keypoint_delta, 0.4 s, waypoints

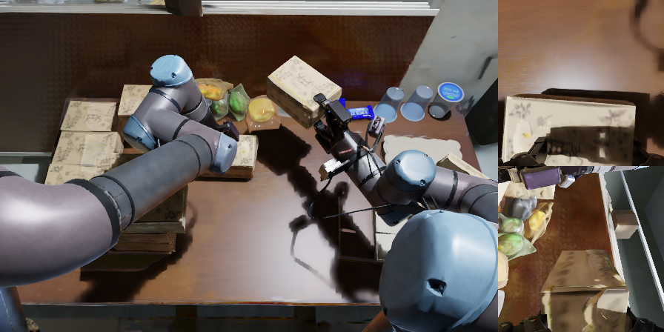R 162 730 568, -51 -5 86, 4 -100 -3, 73. L -81 882 537, 24 97 -1, -97 24 0, 87. Camera 947, 1 87 49, 100 -1 0

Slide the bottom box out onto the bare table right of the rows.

R500500500500495500499504500 L533499501495501500504499500
